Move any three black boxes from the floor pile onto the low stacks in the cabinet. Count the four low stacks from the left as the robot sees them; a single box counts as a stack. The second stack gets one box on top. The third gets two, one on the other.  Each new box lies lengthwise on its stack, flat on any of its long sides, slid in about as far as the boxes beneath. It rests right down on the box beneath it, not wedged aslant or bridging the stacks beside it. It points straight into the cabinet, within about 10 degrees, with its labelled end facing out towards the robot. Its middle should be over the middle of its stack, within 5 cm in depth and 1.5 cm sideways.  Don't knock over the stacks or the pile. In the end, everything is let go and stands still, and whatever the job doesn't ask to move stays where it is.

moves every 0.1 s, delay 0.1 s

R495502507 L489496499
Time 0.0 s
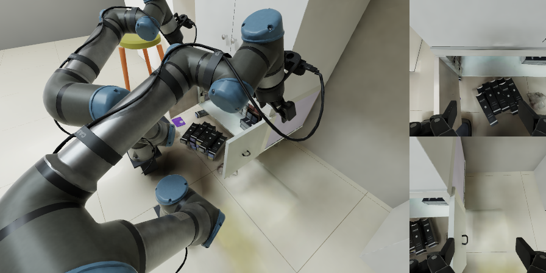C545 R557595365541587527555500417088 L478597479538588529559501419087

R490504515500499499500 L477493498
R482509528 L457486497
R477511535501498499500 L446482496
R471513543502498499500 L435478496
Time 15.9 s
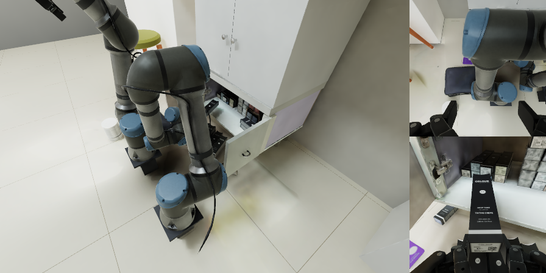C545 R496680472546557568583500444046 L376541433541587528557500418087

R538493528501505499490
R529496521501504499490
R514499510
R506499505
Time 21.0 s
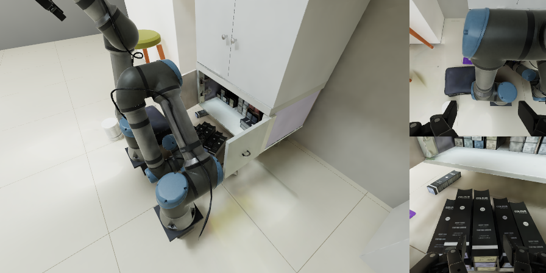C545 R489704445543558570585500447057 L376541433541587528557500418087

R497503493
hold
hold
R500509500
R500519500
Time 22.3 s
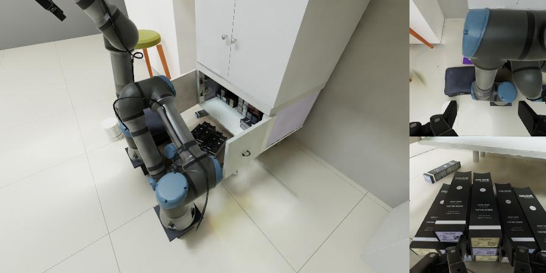C545 R489717445543557570585500448057 L376541433541587528557500418087

R500500500500500500460
R500500500500500500460
R500500500500500500460
R500500500500500500460
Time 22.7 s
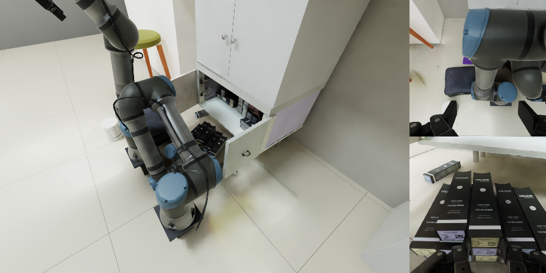C545 R489717445543557570585500448045 L376541433541587528557500418087

R498489497500500500460
R497479494500500500460
R496461494
R497452496
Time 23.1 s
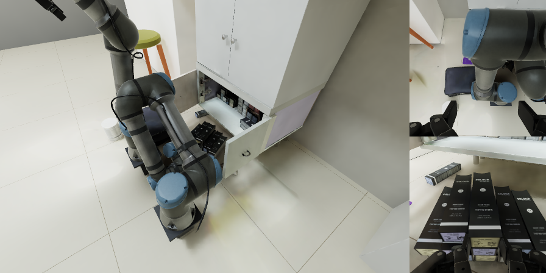C545 R489712444543557570585500448045 L376541433541587528557500418087

R498439501501502500490
R499434505501503500490
R510443524501504500490
R520456540500504500490
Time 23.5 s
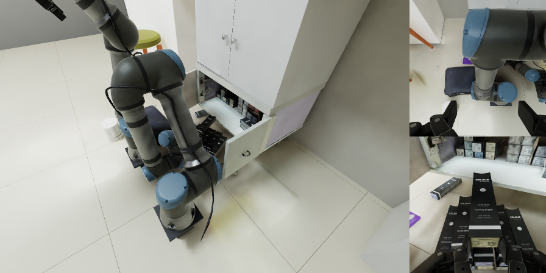C545 R488691445545557569584500446045 L376541433541587528557500418087

R530472554500504500490
R531476556500504501490
R533483558500504500490
R533486559500504500490
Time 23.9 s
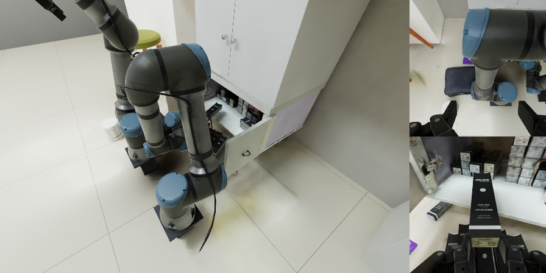C545 R498680463548557567581500442045 L376541433541587528557500418087

R527492548
R522495538501502499490
R510499519
R504499508
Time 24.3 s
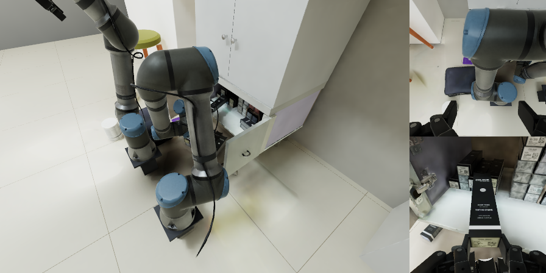C545 R508677480550556566579500439045 L376541433541587528557500418087

hold
hold
R505500510500502500490
R511500519501504500490
R520500535501508499490
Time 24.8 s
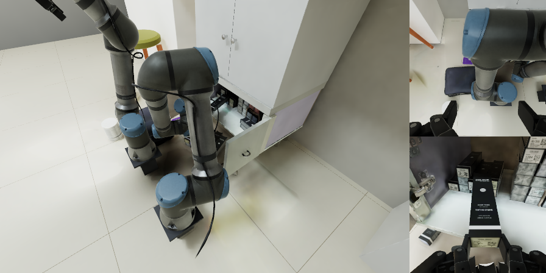C545 R509677483552556565578500438045 L376541433541587528557500418087

R524501541501510499490
R527500548501511499490
R527501547502511499490
R527501546501510499490
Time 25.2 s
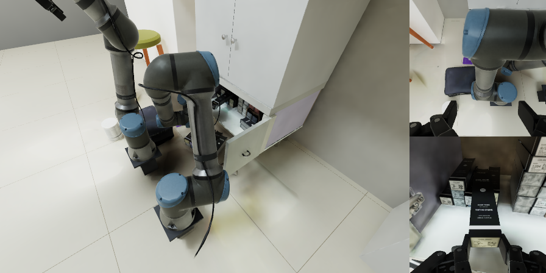C545 R518677498560554559570500429045 L376541433541587528557500418087

R527502543501509499490
R527501539500507500490
R527501536500506500490
R526501532499505501490
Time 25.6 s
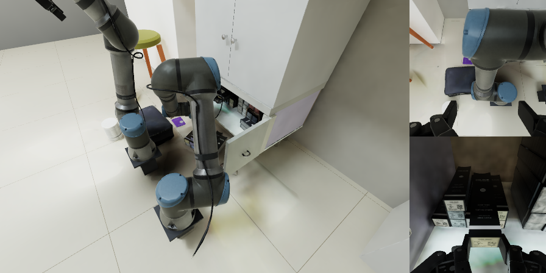C545 R527677514566553553562500422045 L376541433541587528557500418087

R525502530499504501490
R520503522499502502490
R515504516498501502490
R508503507
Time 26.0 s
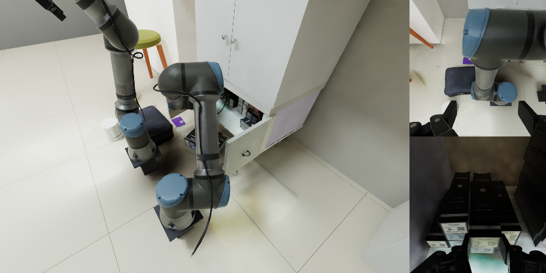C545 R536678524568555549559500419045 L376541433541587528557500418087

R503501504
hold
hold
R500500500500500500518
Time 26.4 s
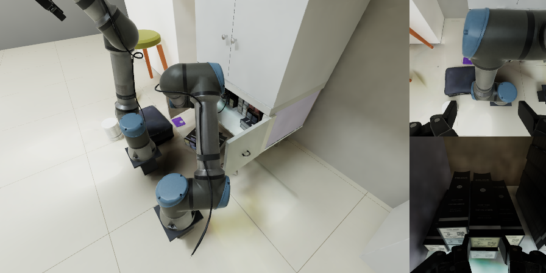C545 R537678525567556548558500419045 L376541433541587528557500418087

R500500500500500500518
R500500500500500500518
R500500500500500500512
R492500494
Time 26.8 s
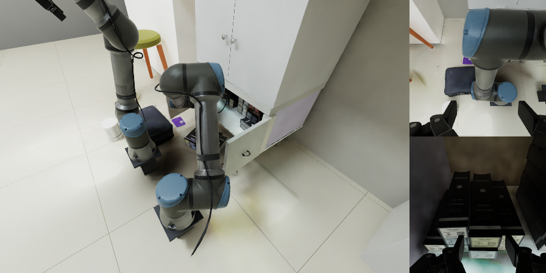C545 R537678525567556548558500419063 L376541433541587528557500418087

R484499487
R475498472501497499500
R473497462502495498500
R467499453501494499500
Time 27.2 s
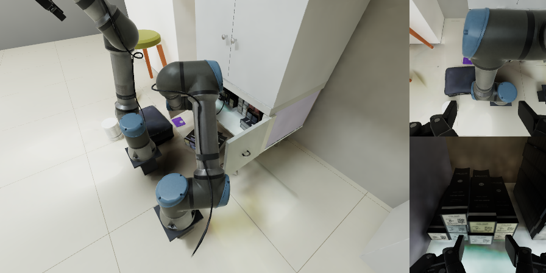C545 R531678519567555550560500420063 L376541433541587528557500418087

R463500451499495501500
R460501453497495504500
R460501456496495505500
R468501467496497505500
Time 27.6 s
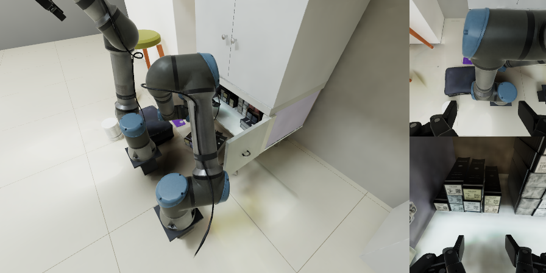C545 R518678501562558553565500424063 L376541433541587528557500418087

R476501475497498504500
R489501488
R495501494
hold
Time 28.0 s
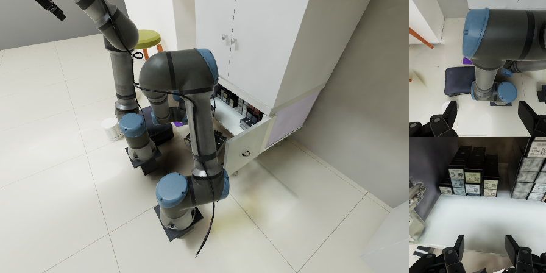C545 R510679493558562553567500426063 L376541433541587528557500418087

hold
hold
hold
hold
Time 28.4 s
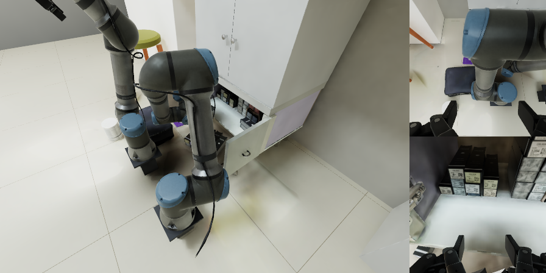C545 R510679493558562553567500426063 L376541433541587528557500418087

hold
hold
hold
hold
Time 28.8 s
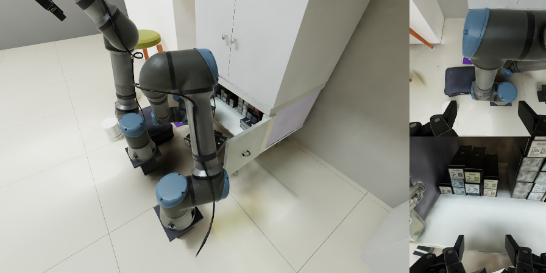C545 R510679493558562553567500426063 L376541433541587528557500418087

hold
hold
hold
hold
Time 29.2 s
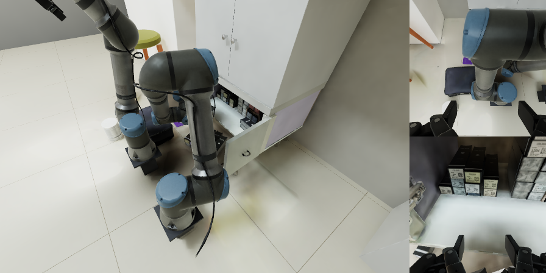C545 R510679493558562553567500426063 L376541433541587528557500418087

done
